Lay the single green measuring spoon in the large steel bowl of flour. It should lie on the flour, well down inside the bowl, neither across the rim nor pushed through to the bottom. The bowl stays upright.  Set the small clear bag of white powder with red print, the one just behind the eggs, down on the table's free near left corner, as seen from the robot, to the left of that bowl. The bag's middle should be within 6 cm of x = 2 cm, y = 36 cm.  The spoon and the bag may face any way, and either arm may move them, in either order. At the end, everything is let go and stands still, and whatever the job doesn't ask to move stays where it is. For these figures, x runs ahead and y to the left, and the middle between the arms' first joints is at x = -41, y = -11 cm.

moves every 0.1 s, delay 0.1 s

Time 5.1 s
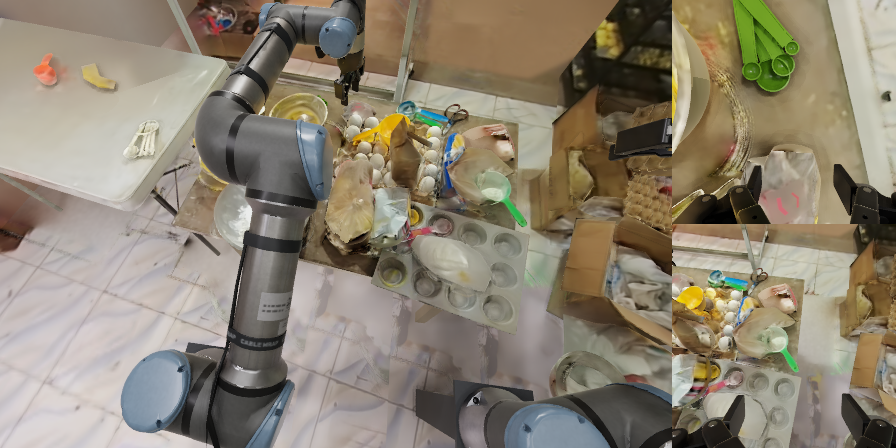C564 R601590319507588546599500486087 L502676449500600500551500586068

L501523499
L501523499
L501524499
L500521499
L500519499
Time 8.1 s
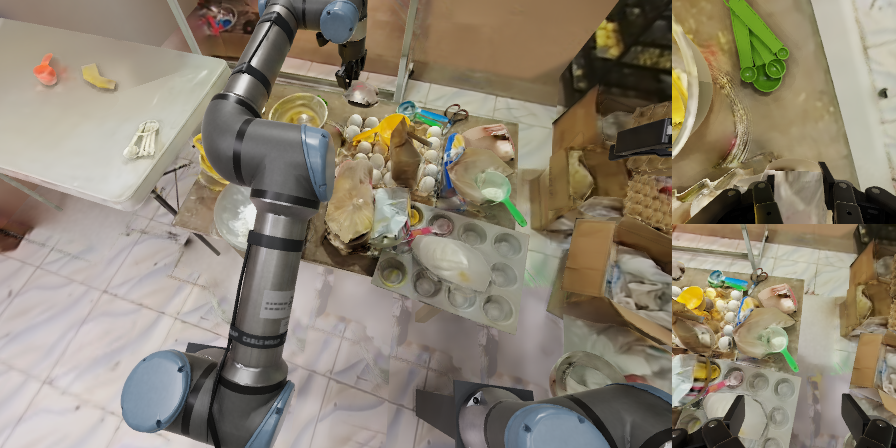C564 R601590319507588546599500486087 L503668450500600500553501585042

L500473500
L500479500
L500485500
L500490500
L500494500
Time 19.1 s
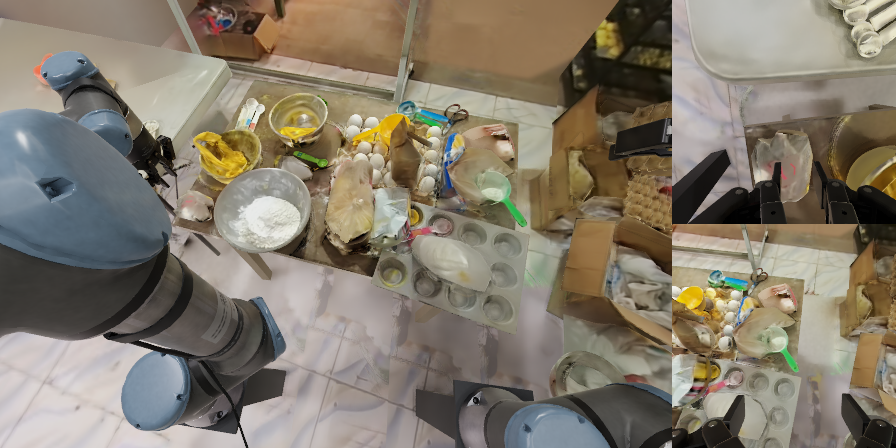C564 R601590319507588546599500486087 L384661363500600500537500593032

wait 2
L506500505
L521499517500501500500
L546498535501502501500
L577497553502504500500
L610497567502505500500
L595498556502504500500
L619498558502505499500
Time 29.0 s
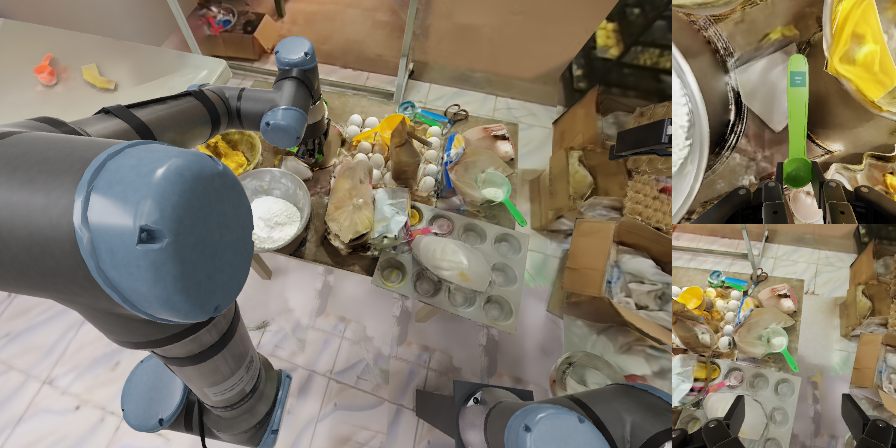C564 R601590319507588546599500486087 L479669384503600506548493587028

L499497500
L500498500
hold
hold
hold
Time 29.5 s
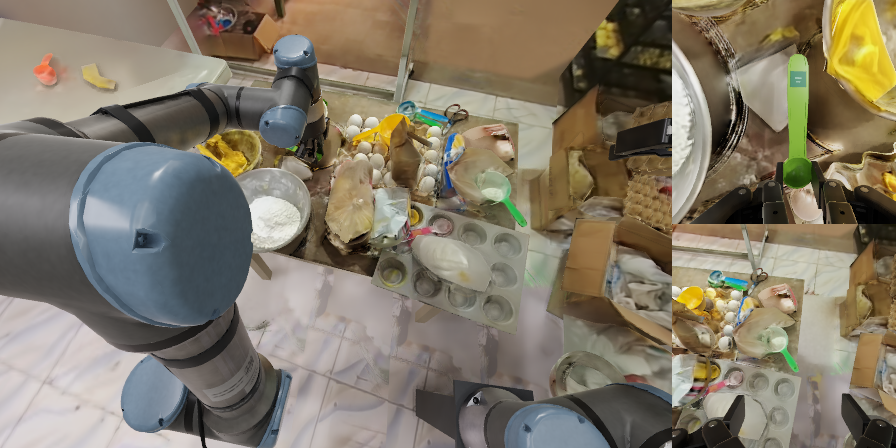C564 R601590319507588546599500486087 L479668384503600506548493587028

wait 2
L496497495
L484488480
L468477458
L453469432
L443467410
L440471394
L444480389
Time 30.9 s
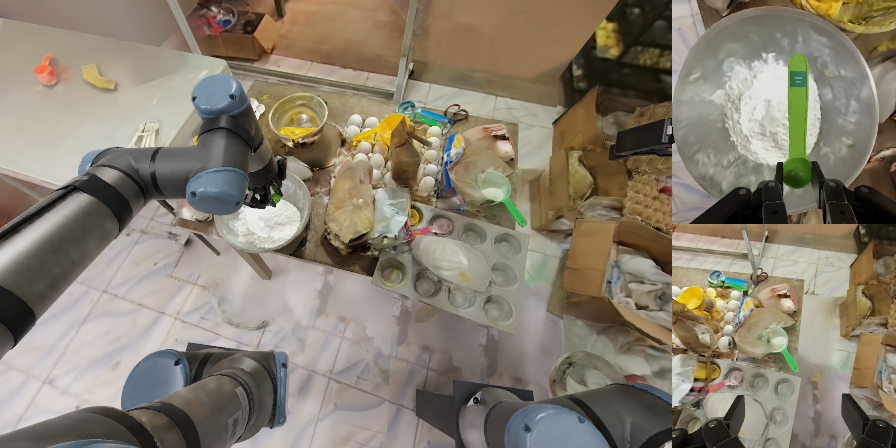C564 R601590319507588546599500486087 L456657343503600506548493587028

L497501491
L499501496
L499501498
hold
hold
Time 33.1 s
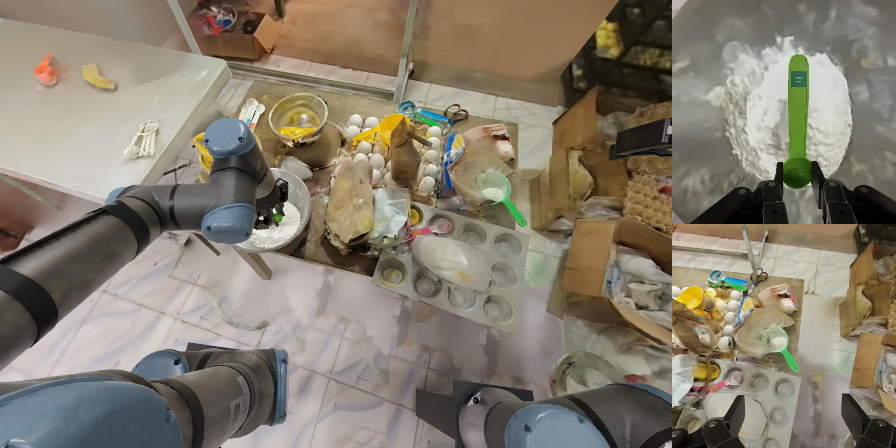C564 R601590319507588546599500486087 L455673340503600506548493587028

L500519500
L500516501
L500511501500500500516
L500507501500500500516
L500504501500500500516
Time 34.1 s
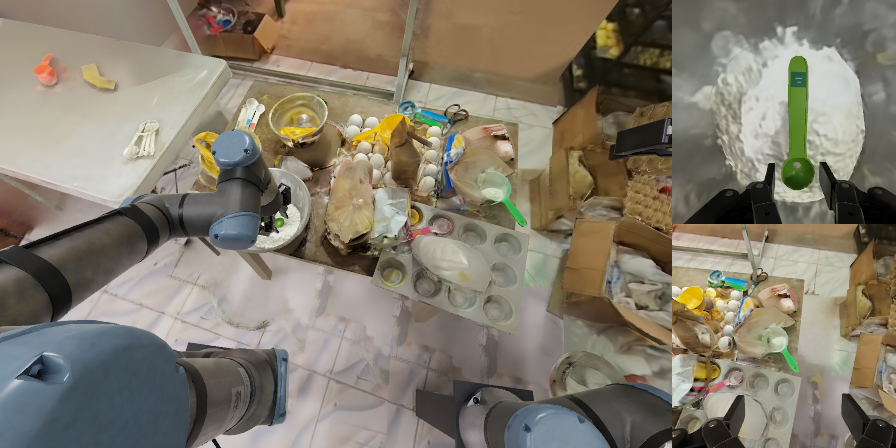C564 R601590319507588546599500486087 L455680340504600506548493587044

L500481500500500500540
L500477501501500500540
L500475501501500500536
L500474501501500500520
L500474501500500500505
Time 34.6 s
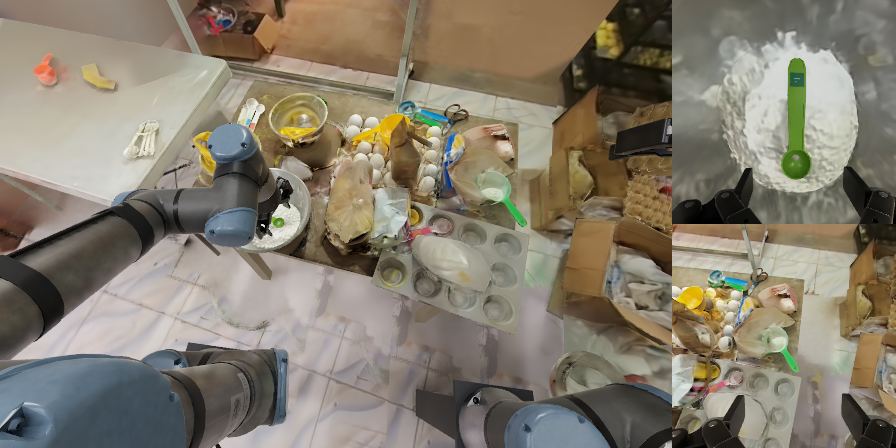C564 R601590319507588546599500486087 L455675340504600506548493587084

L500473501
L500473501
L500473501
L500473501
L500473501
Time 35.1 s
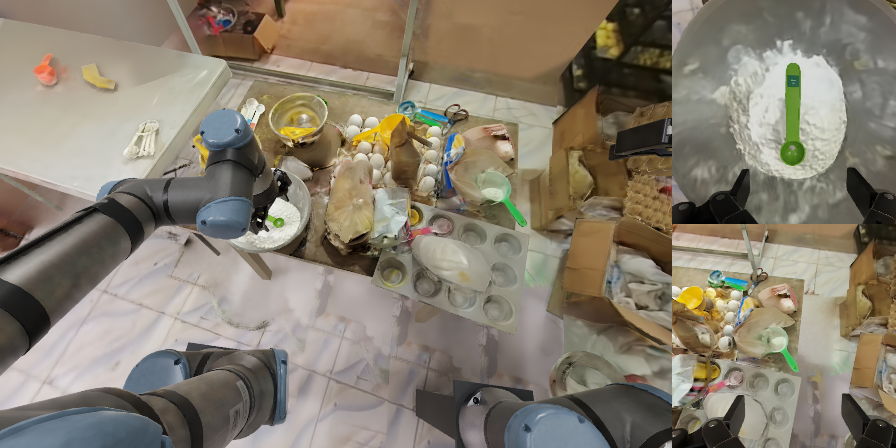C564 R601590319507588546599500486087 L455668340504600505548494587088

L500479501
L500485500
L500490500
L500494500
L500496501
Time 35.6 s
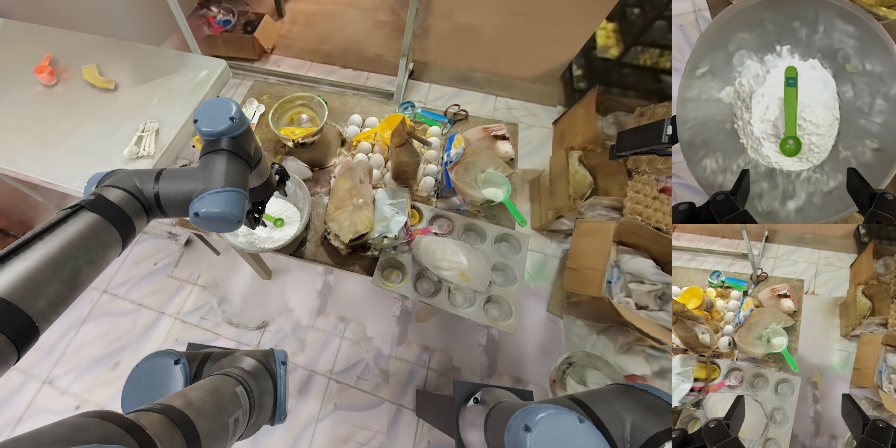C564 R601590319507588546599500486087 L455663340504600505548494587088

L500497501
L500498501
hold
hold
hold
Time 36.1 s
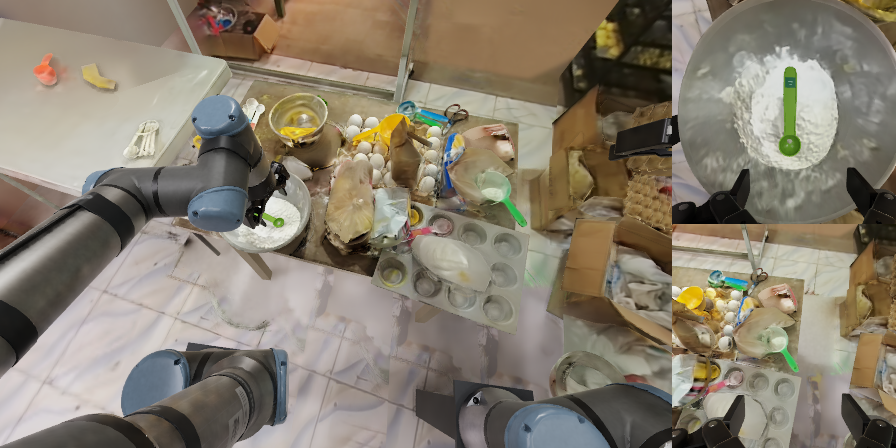C564 R601590319507588546599500486087 L455662340504600506548493587088

hold
hold
hold
hold
hold
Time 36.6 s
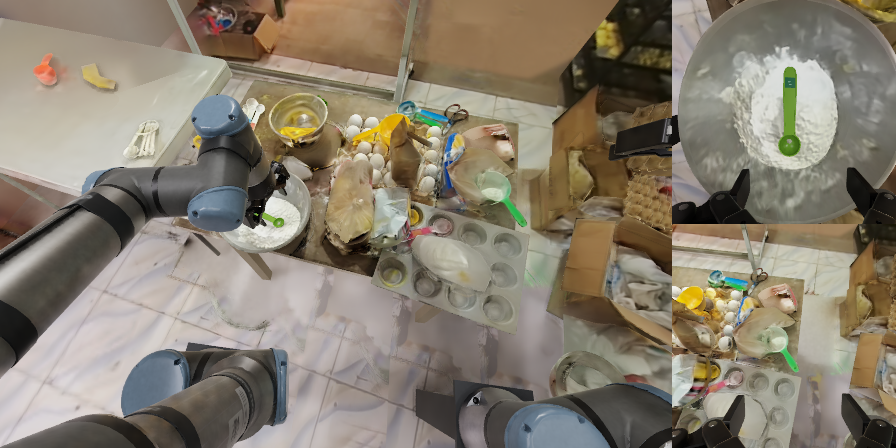C564 R601590319507588546599500486087 L455662340504600506548493587088

hold
hold
hold
hold
hold
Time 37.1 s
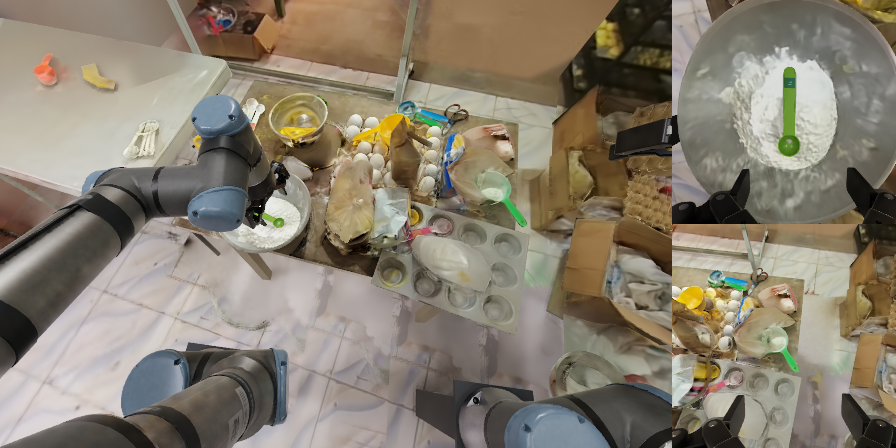C564 R601590319507588546599500486087 L455662340504600506548493587088

done
